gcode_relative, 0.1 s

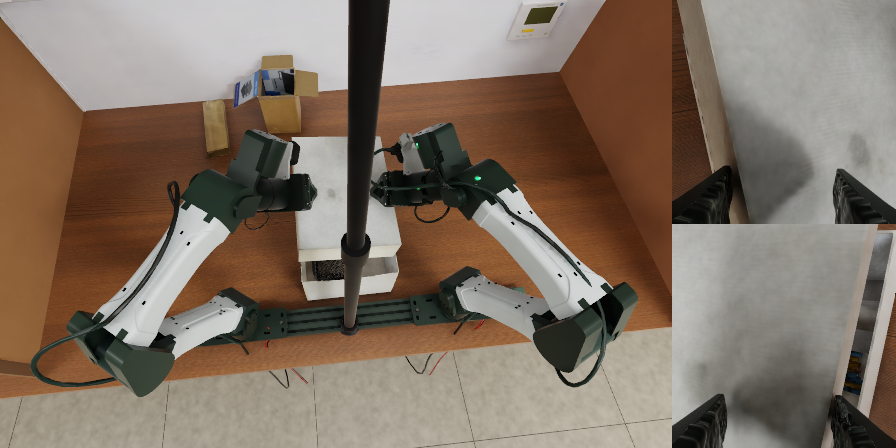R 209 -92 242, 42 52 -74, 22 -86 -47, 51. L 208 78 266, 45 -44 -77, -24 -90 37, 50. Camera -190 34 890, 46 -3 -89, -9 -100 -2

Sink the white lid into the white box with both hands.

T1 G91 G1 X-2.2 Y0.3 Z-0.2 A0.3 B-0.1 C0.1 S50.3
T2 G91 G1 X-2.5 Y0.5 Z-0.1 A0.0 B0.0 C0.0 S49.9
